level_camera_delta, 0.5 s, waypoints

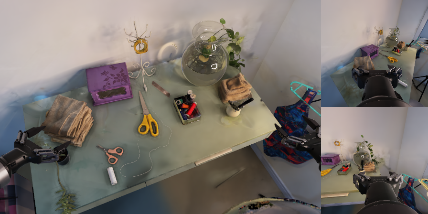R 425 717 395, -29 26 92, 95 0 30, 102. L -308 679 325, 45 48 75, 87 -4 -49, 102. Camera 846, 0 85 53, 100 0 0

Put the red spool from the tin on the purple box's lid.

L657435580507532480500
